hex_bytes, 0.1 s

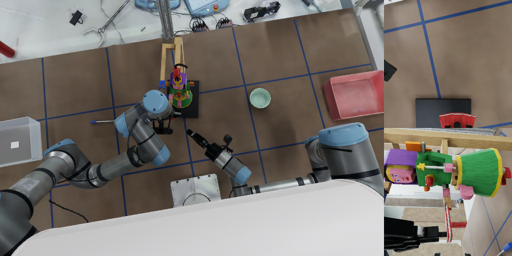R -16 1067 175, -76 10 64, 8 100 -6, 31. L -113 1042 245, 4 100 6, -100 4 5, 20. Camera 1347, -1 98 18, 100 1 0

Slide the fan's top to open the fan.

800800800800800800A5380080080A800800800C53
